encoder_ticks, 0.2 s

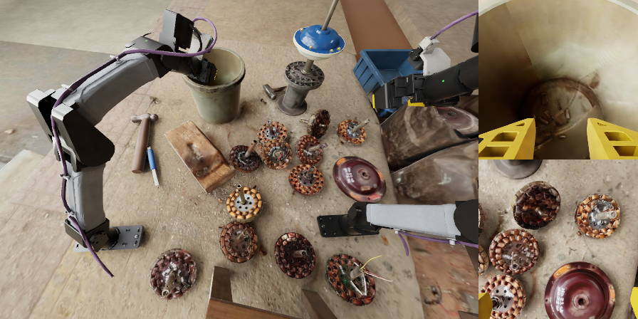R joints -12 78 98 -83 -5 -12, 277 -445 315, 46 -1 -89, 1 -100 1, 93. L joints -32 131 130 -37 -1 0, 533 72 233, 67 -40 -63, -52 -86 -1, 33. Camera -33 -5 617, 45 -5 -89, -5 -100 3
1909,2933,3162,1100,1988,1911,93,1685,3539,3523,1623,2038,2047,33

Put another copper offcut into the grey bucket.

1909,2933,3162,1100,1988,1911,93,1686,3535,3536,1624,2042,2041,34
